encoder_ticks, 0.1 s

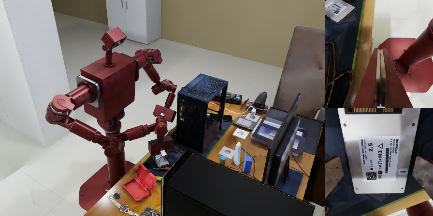R joints 149 -114 -118 -52 10 108 72, 390 -8 29, -1 0 -100, -55 -83 0, 74. L joints 70 65 -48 -124 -55 76 31, 257 171 87, 2 -70 -71, -100 -3 0, 0. Base. Camera 1115 -1094 1292, -45 69 -56, 84 55 0
3744,752,706,1459,2164,3278,2864,74,2844,2784,1506,636,1422,2914,2405,0,0,0,2048

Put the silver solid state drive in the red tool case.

3739,752,702,1459,2163,3271,2865,74,2844,2784,1506,636,1422,2914,2405,0,0,0,2048
